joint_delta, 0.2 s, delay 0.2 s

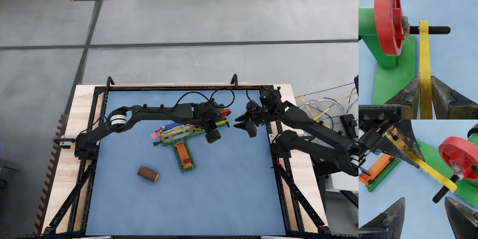R joints -50 41 22 -27 -37 -1, 96 -244 135, 3 82 -57, 84 -33 -42, 39. L joints 8 141 122 -36 -6 -9, 105 -144 95, 19 -57 -80, -95 -33 1, 10. Camera -301 10 1031, 42 1 -91, 0 -100 -1

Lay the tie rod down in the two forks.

R500500500500500500501 L505496494502498503495
